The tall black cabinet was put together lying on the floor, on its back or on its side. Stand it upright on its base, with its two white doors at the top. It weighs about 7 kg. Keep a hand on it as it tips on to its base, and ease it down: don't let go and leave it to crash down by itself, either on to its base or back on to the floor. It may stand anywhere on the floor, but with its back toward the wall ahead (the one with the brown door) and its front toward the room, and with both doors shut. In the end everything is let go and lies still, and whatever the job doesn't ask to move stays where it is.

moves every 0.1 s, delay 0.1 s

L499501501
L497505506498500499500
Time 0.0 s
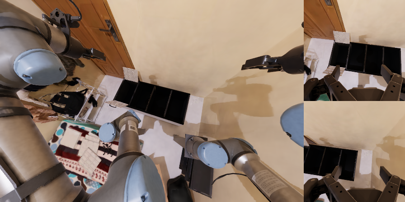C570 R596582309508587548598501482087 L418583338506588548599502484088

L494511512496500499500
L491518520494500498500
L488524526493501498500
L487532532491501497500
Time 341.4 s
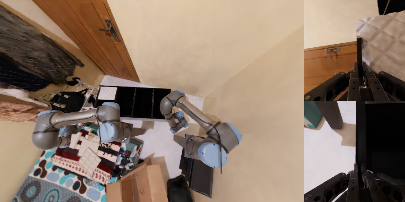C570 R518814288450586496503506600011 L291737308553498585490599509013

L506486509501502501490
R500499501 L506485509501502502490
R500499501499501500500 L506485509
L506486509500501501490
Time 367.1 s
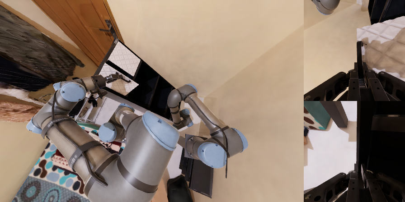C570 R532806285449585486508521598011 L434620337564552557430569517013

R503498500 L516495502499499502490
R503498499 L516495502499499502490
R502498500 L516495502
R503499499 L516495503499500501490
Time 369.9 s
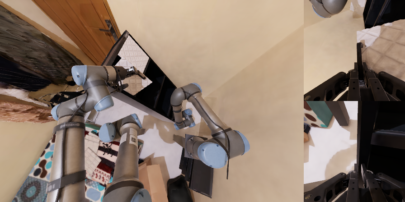C570 R538805284449585485505520598011 L465615338552568552419559504013

L506497502501500501490
L506497501
R501500500 L505497501
L505496501500500500490
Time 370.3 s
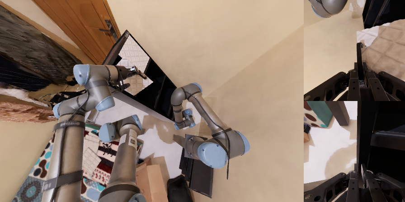C570 R538805284449585485505520598011 L466614338551568552419558503013

L504497502
L504497502
R501500500 L504497502
L504496501
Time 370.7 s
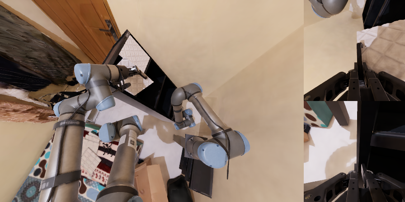C570 R538805284449585485505520598011 L467614338551569552419558503013

L504496501
R500500499 L504497501
R501500499 L505497502500500500490
L505497502
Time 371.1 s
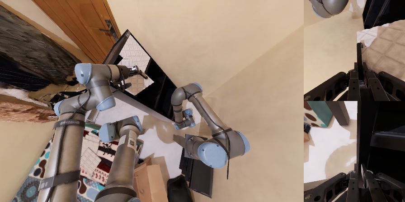C570 R538805284449585485505520598011 L468614338551569552419558502013

L504497502
L504496501
L503496501
L503496501
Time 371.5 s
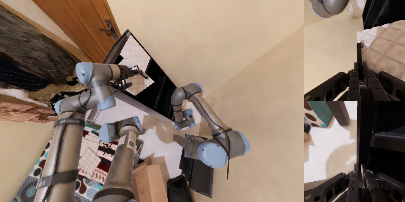C570 R539804284449585485505520598011 L469614338550570551418558502013

R501500500501499500500 L502497502
L502497502
L502497502
L502497501
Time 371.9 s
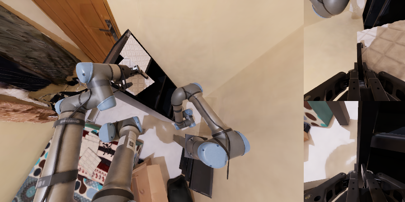C570 R539804284449585486504519598011 L469614338550570551418558502013

L502497501
L502497501
L501497501
L501497501
L501497501
L502497502
L502497502
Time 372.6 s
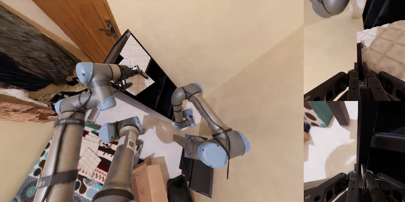C570 R539804284449585486504519598011 L469614338550570551418558502013

L502497502
L502497501
L502497501
L502497501
L502497501
L503496501501500501490
R501500499 L503496501
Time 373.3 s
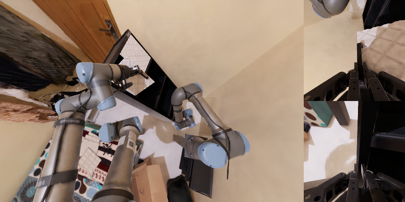C570 R539804284449585486504519598011 L469614338550570551418558502013

L505496501
R501500499 L505496502
R501501500 L507496501
R502501500 L508496501501500501490
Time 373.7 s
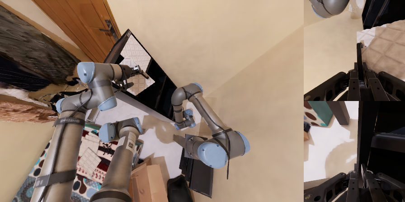C570 R539805284449585486504519598011 L471614338549570552418557501013

R503502499 L510496501
R503502499 L511496501500499501490
R504502499 L512495501500499501490
R504502499 L514495501500499501490
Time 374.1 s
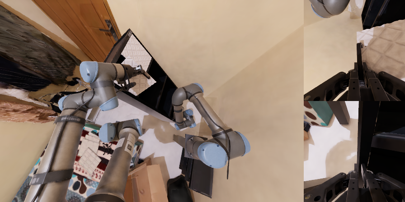C570 R541805283449585486504519598011 L474614338547572551417555499013

R504503499500499500500 L516494501501499502490
R504503499 L517495502501498502490
R505503499 L519495501
R505503500500499501500 L518495502501498502490
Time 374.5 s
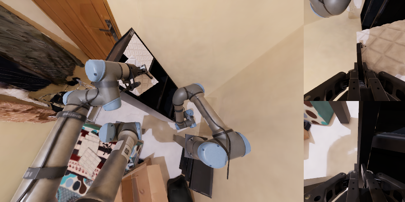C570 R542806283449585485503519598011 L479613338544573552415553497013

R503503500 L513495501
R503502500 L512495502
R503502499 L513495502500499501490
R503502499 L514495502
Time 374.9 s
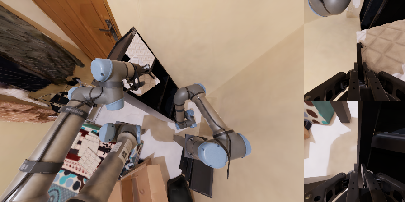C570 R543807283449585485502519598011 L483613338542574552414551496013

R503503499500499500500 L514495502500499501490
R503503500 L514495503501499501490
R503503500 L514495502
R503502500 L514496502501498501490
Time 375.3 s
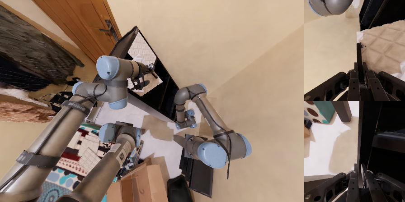C570 R545808282449585484501519598011 L487613338540576552413550494013

R504503499 L514496502501498502490
R503503499 L515495502
R503503500501499500500 L514496502501499501490
R503503500 L515495502500499501490
